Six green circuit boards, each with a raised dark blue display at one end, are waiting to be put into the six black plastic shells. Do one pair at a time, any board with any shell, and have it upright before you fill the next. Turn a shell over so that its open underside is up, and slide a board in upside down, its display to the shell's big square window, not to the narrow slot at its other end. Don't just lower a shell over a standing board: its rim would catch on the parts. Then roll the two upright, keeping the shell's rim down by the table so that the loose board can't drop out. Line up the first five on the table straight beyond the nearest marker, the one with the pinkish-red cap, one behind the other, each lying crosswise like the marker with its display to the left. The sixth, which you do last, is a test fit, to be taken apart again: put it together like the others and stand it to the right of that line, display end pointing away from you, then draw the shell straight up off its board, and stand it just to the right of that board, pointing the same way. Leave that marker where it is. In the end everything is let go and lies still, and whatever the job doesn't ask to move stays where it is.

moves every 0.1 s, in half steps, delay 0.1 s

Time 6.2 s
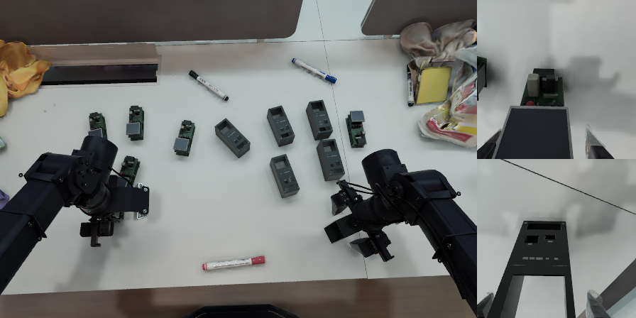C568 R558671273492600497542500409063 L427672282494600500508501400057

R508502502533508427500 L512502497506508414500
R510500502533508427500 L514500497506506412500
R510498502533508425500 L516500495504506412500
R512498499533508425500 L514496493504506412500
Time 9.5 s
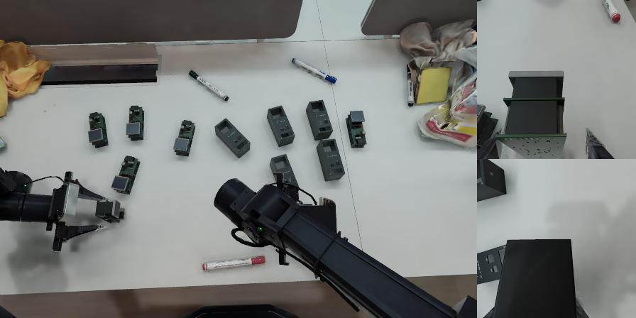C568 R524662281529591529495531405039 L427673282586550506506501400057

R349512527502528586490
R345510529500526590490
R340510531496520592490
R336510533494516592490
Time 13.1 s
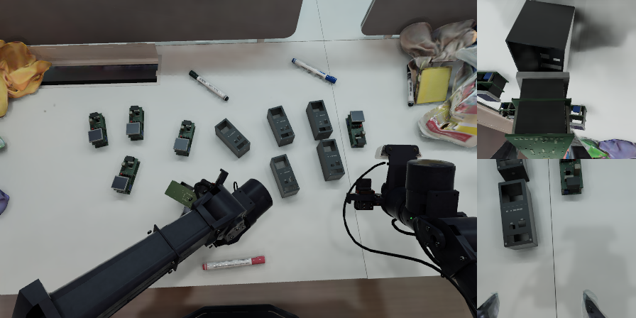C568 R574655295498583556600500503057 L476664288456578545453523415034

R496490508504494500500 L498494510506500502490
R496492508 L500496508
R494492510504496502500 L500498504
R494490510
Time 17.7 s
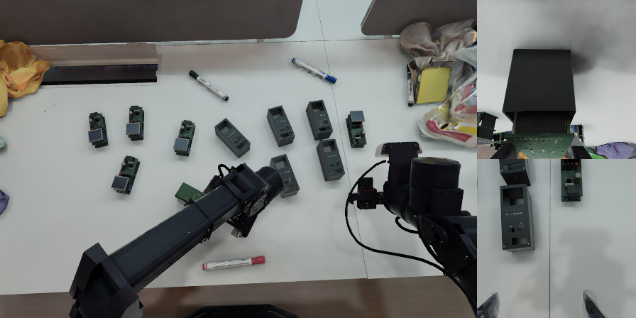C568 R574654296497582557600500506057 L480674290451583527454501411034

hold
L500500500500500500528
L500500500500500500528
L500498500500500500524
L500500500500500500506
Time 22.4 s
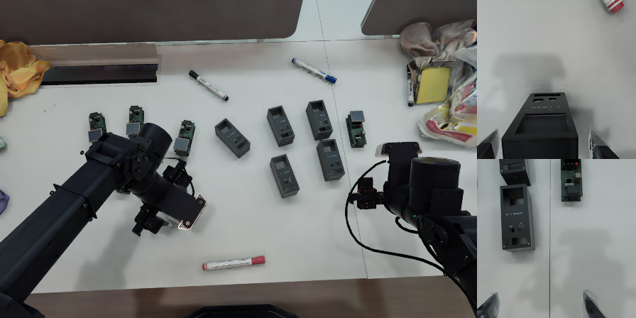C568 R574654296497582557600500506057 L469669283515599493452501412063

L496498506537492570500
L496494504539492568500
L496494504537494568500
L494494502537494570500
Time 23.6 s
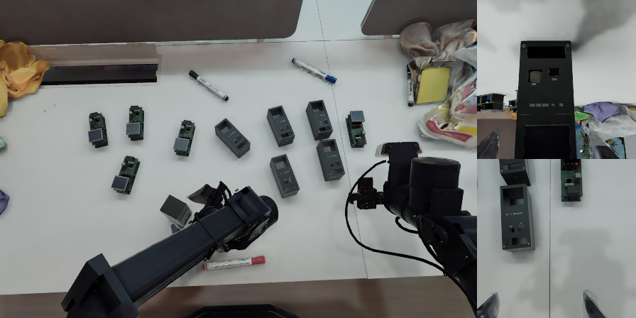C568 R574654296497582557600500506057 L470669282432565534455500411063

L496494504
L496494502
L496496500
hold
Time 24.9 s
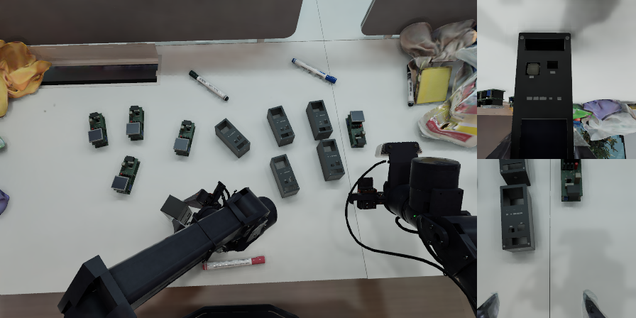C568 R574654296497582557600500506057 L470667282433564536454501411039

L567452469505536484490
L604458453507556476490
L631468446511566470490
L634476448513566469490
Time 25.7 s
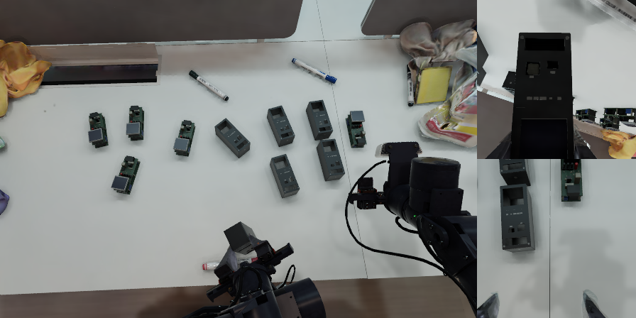C568 R574654296497582557600500506057 L509657263492570571414530460039

L540528496499492486490
L526518507489462485490
L512518509479444483490
L498524506475442483490
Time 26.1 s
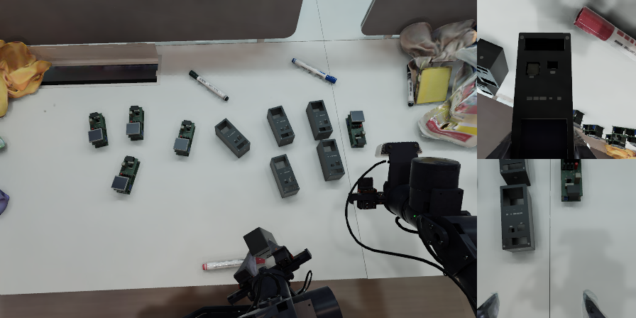C568 R574654296497582557600500506057 L514661264487574566423534446039

L492524504473444479490
L492520504473446473490
L490514506471450467490
L490512506472454463490
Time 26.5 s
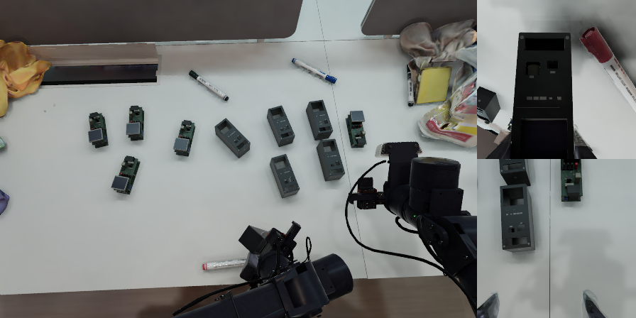C568 R574654296497582557600500506057 L511665266480588543456531416039

L486512505470460457490
L486508503472466449490
L488512505474472443490
L492516506477478439490
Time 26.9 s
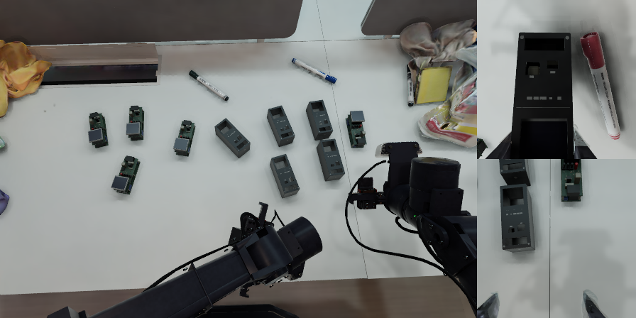C568 R574654296497582557600500506057 L505667267495597525482524405039

L490520508479484437490
L488520507479488435490
L482526509481494433490
L476528509483496433490
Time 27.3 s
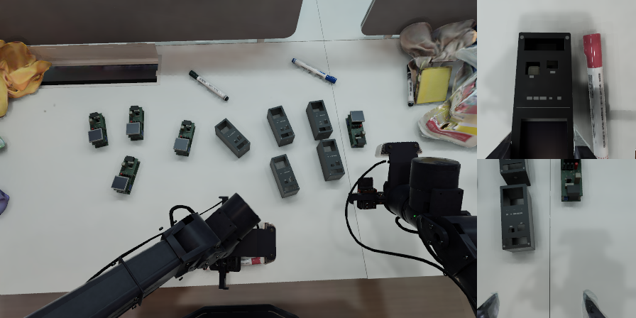C568 R574654296497582557600500506057 L498672267530595513502513401039

L476526507487500441490
L480522507490502448490
L494516508494504460490
L504510506497506468490
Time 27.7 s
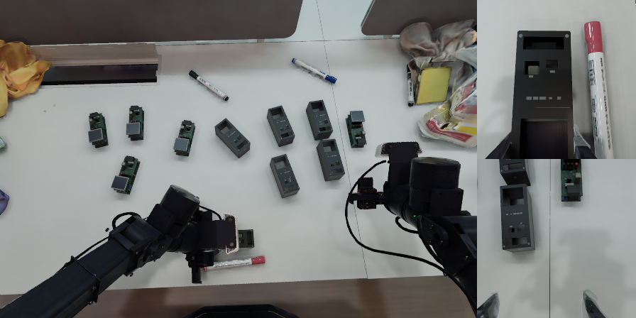C568 R574654296497582557600500506057 L491678268558581506508501400039

L512502505501506480490
L514496503501506486490
L514494501500506490490
L514494501500504492490
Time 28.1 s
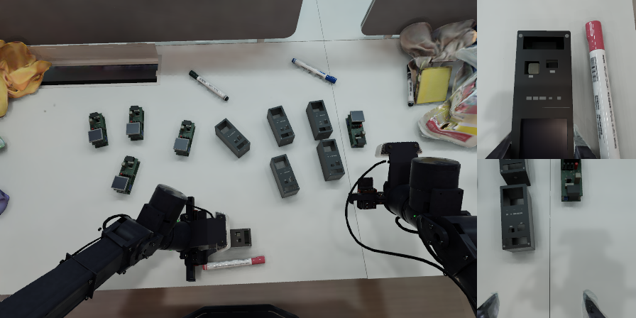C568 R574654296497582557600500506057 L491679268562579505508500400039

L514494501500504492490
L514494501502504492490
L510494500502504494490
L508496500
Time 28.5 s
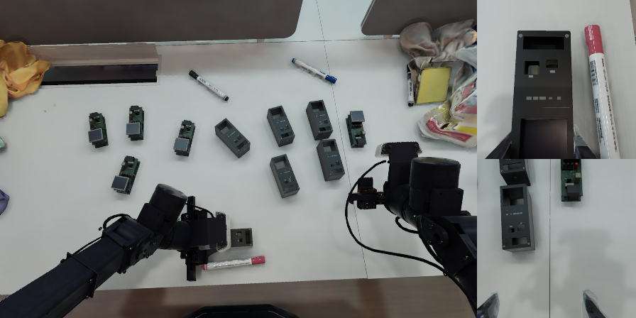C568 R574654296497582557600500506057 L492678269563577505507501400039

L504498500
hold
hold
hold
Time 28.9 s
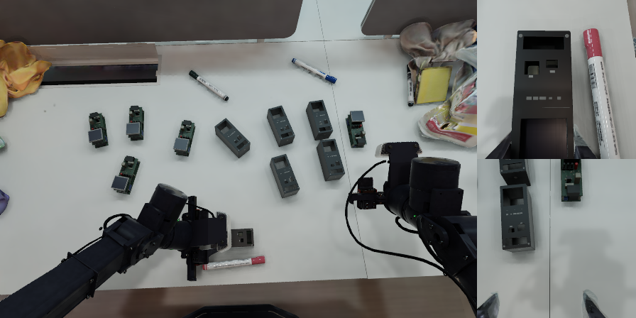C568 R574654296497582557600500506057 L492678269564577504506501400039

R471506513502490500500 L500502500498500502490
R441512525502478500500 L498504500498500506490
R406516544506468500500 L496504498498498506508
R387516555508462502500 L496506498
R377518559508460502500 L494506500500498504514
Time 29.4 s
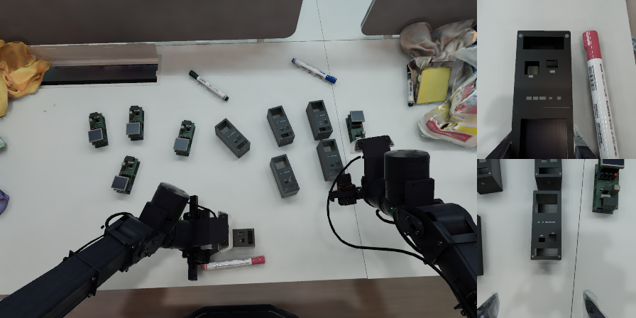C568 R558658302486582556597500524057 L493678269563577504505500400039

R377516559508462502500 L494506500500498504510
R377516559508464504500 L494480500500498504505
R377516559508466504500 L494454500
R377516557508468504500 L471446513502484504500
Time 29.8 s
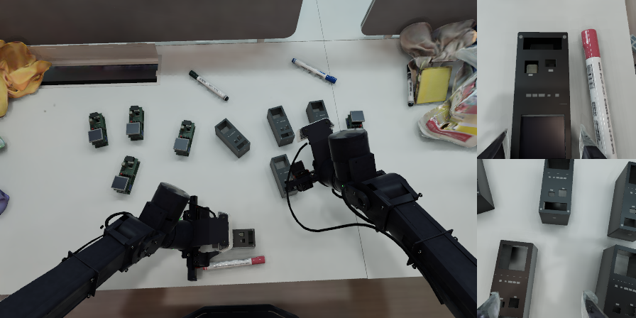C568 R535662313472580553589500546057 L493674269563578504505501400049

R375516555508468504500 L447462526500470506500
R382516553508470504500 L404486546496442508500
R384514551508472502500 L375498561496422508500
R408510540506480502500 L365502570498410506500
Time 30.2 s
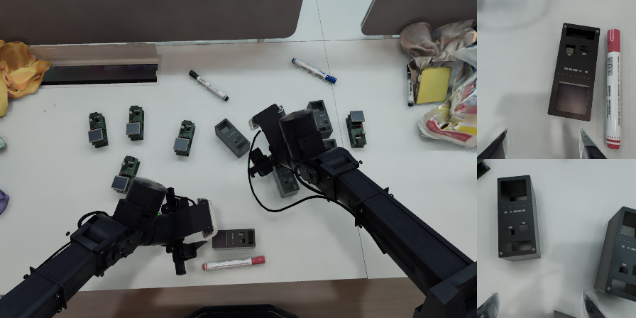C568 R512667324461577550578500562057 L477669276556580522536501407049

R431508527504484502500 L367500574502410502500
R465504512502492502500 L365500572502410500507
R488500501 L363498572504410498507
R494496500 L369496570508414496500
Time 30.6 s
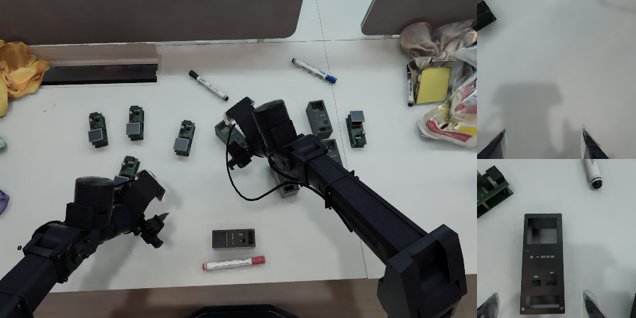C568 R503669328457576549575499567057 L451670289534580549581501442055

R496496500 L375492567510420494500
R496496498 L402492552508438494500
R496498498 L426492539506454496500
R496498498 L461492522506476498500
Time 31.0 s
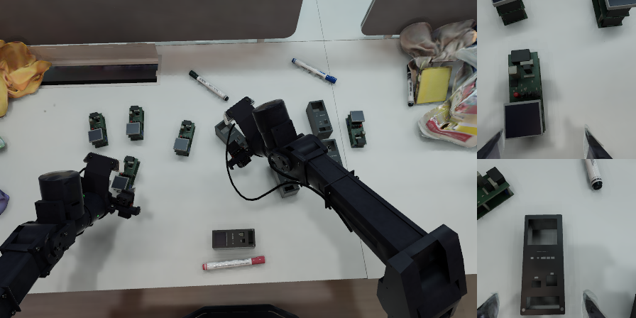C568 R503668328457576549574499567057 L433669298513577562598500479055

L481494511504488500500
L494498506
L494498504
L494498504
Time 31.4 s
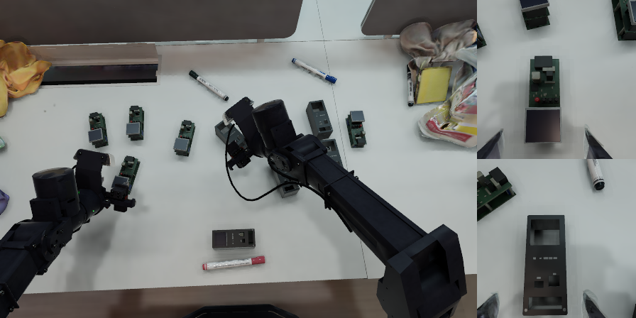C568 R503668328457576548574500567057 L431669299512577563598500483055

L494498504
L496498504
L496498502
hold
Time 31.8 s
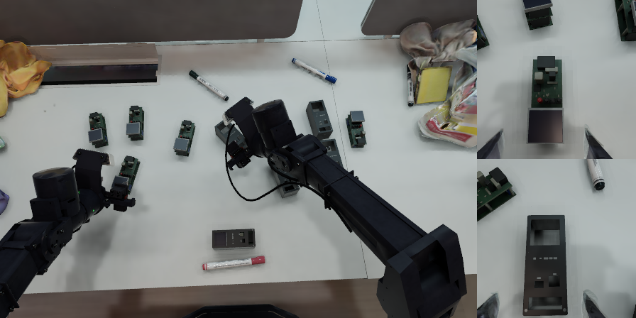C568 R503668328457576548574500567057 L430669299510576564599500484055

hold
R498516504 L500518508
R496536508498498498500 L501536514
R493552512 L503552512
R491560512 L503552512
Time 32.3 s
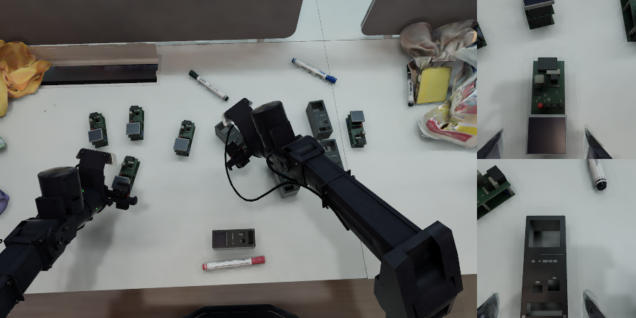C568 R502673328457577547574500568057 L430674302510577564599501484055

R491542512 L504540510
R494530510 L504528508
R496518506500502502460 L502516504502502500460
R500512502500502500460 L502510500500502500460
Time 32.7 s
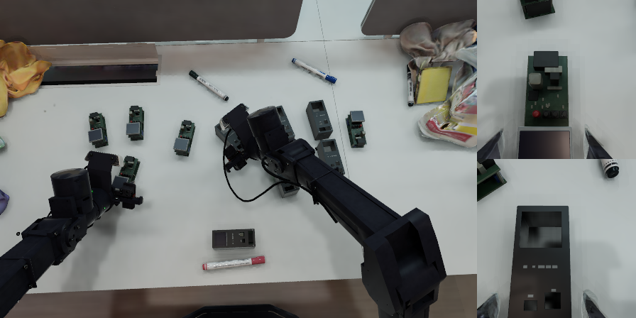C568 R501679330456576548573499568043 L431680303510576564599501484043

R500508500500500500460 L502504498500502500460
R502508500500500500461 L500504498500500500466
R504480498496502500461 L502482492494500496466
R508450494494504500461 L505460488490498494466
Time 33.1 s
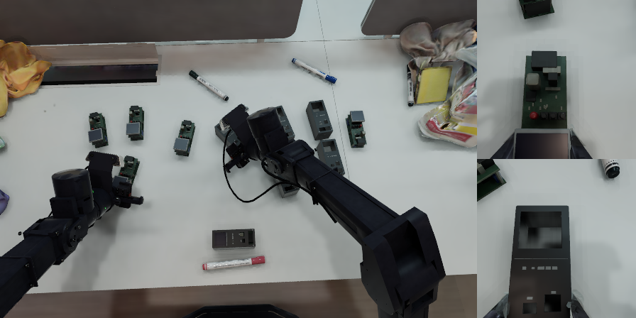C568 R501679330457577547573500568039 L431680303510577563599500484034

R533414477478512503490 L513444469469490479490
R554388464462520508490 L520440451450482464490
R582410446442534509490 L527458431434476457490
R597446428428542509490 L527474423428472457490
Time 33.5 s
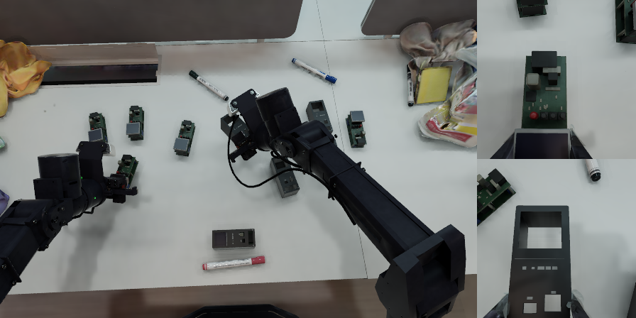C568 R511659324458584534582519554039 L434667297521589541597477499034

R602474418422548509490 L529484423424468459490
R598474418421552511490 L529480423426464459490
R589470424425556511490 L529478425426462463490
R585472426429556511490 L529476427425460465490
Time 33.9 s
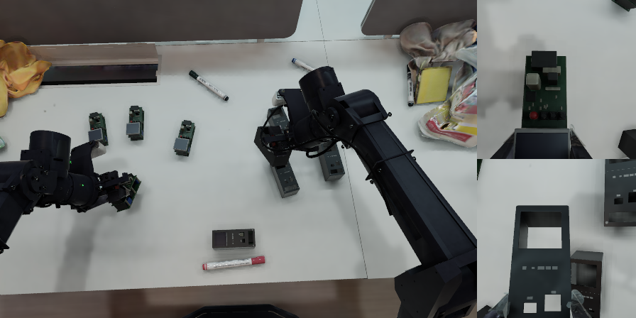C568 R527654313460591509591539516039 L438664288536593511588463529034

R581476428429558511490 L529476427425458469490
R579474427431560511490 L529474427423458471490
R579474429437564513490 L529478431423456473490
R579476429441568515490 L529480433423456475490
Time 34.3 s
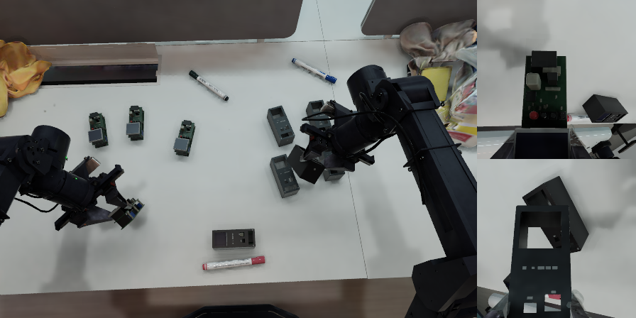C568 R546650300451587488581540458039 L442661276554582480567473570034

R577482433445572518490 L529498439427458479490
R575488435449572520490 L528516445431460481490
R569504441447570520490 L520532461450472488490
R562518447443568522490 L513534477468482491490
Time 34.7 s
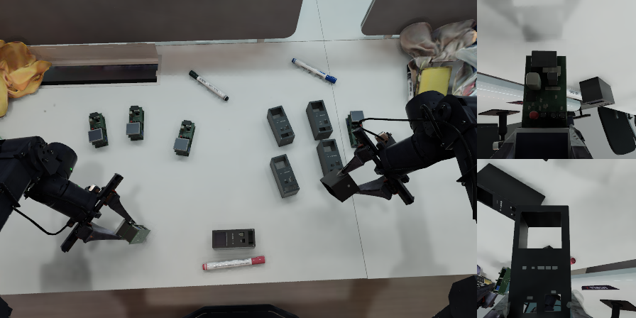C568 R559649291439578489553530420039 L445666269565568467550495587034

R546554458439554519490 L509524488484490493490
R531578467439540519490 L508516490490494496490
R513580481457524514490 L508504490492496496508
R506566490478514509490 L506498490492498496500
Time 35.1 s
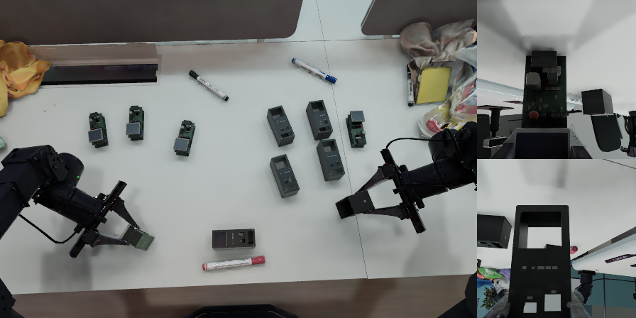C568 R567663284428567483526503404039 L445670269567566467546498589034

R500540498492508506490 L506498492494500496524
R498528496494504504490 L504498490494500498524
R498512496494502504508 L507496488500500510515
R498504494494502504500 L507496486505498522500
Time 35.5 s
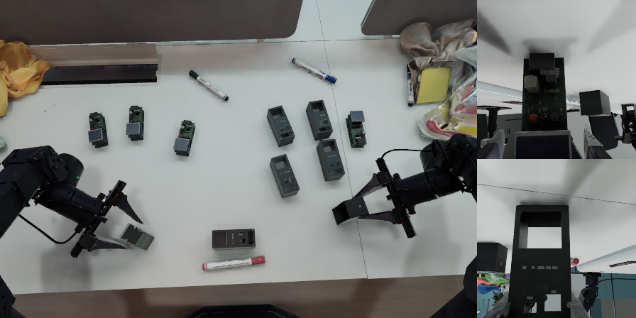C568 R567669285427566484524502403039 L446671269566568467546498589057

R496502494494502504524 L506498490518498543500
R496502494494502504524 L502502490525498559500
R496500492496502490514 L502504494529496569500
R494500492499502478500 L498508496531492571500
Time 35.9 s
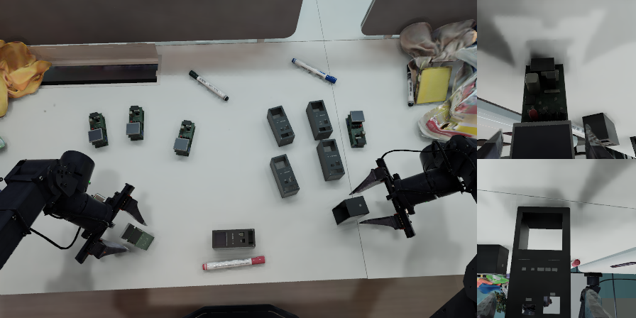C568 R567670285427567484523503403062 L447671268538591482548497588057

R496500492506502454500 L496508496533492574500
R498506492509504436500 L494506494535492574500
R502508496511504426500 L492506496535492574500
R506510498511506424500 L490504496535490574500
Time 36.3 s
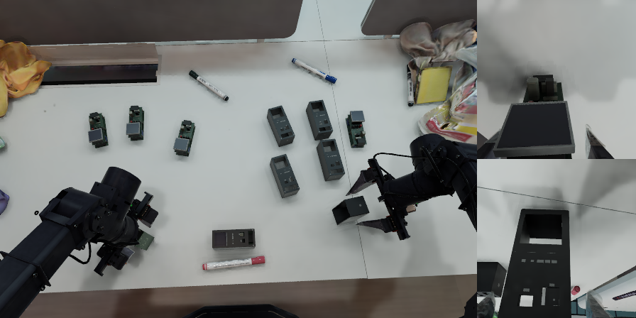C568 R565670284456589491526504403063 L449673268494600505548499587057

R510510496513508423500 L488502493537492576500
R510508496514510421500 L484502491537492578500
R512504497516510421500 L482498491537492578500
R516504497516510419500 L482494493539494578500
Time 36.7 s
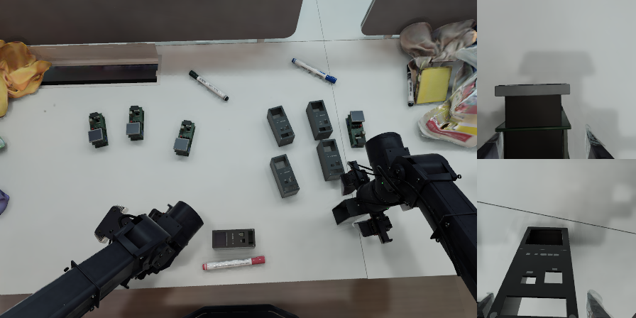C568 R564671284503600502526502404063 L450674267450582526547500588057

R518500495518510419500 L484488495537496570500
R518500495518508419500 L486484497533498564500
R518498493516508417500 L486482499520498539500
R518492495518506415500 L486484497509500520500
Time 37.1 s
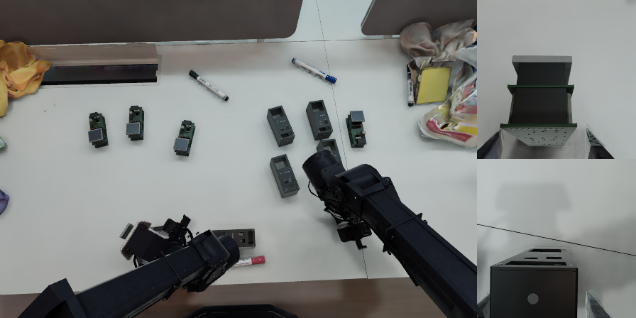C568 R563672284549586513525500403063 L450675266425553538545499589057

R518488497517506423500 L488484499502500508500
R518484497517504433500 L488488497498502508500
R518482499512502456500 L490488498498502508500
R516482499505500478500 L490488498498502508500
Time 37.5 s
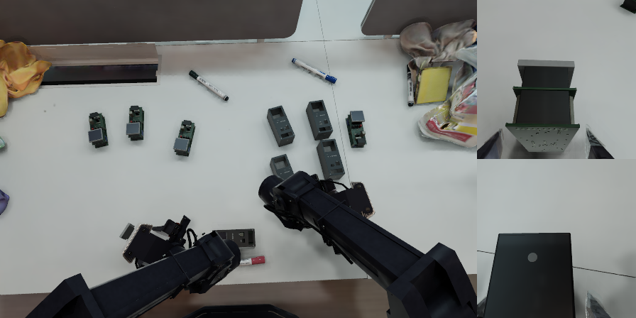C568 R564673283577561519523501403063 L449674267424552538544498590057

R514484501501500488500 L492492498498502508500
R512488501498498490500 L496494498
R512490501498498490500
R512490501498498490500
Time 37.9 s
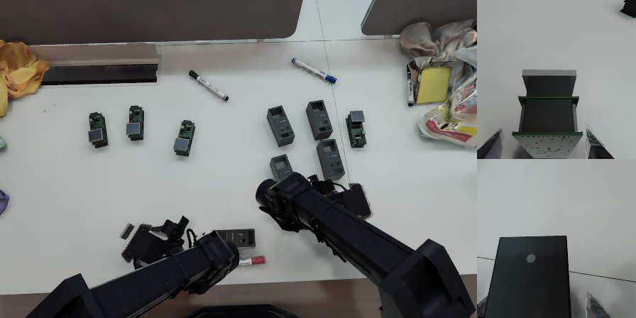C568 R564671284578559519523501403063 L449673266423550539545500589057

R508494500498498494500
R504496500
hold
hold
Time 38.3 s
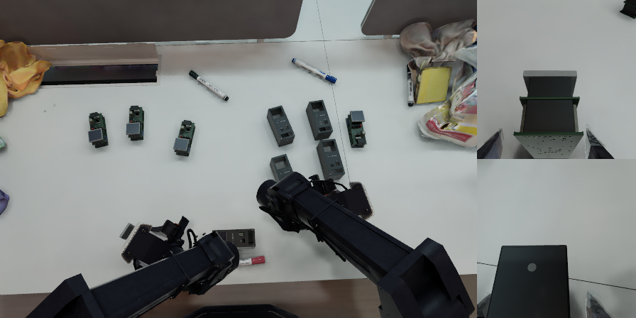C568 R565671284580557520524501403063 L449673266422550539545500589057

hold
hold
R498500502500500498460
R496500504500500498460
